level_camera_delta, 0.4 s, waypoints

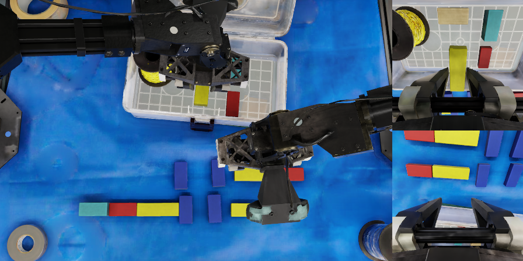R 107 686 102, -3 100 -1, -100 -3 -8, 51. L 11 688 239, -1 100 0, 100 1 -9, 26. Camera 787, 0 98 21, 100 0 0

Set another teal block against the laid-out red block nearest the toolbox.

R571489579501506497501 L470481460501538497489
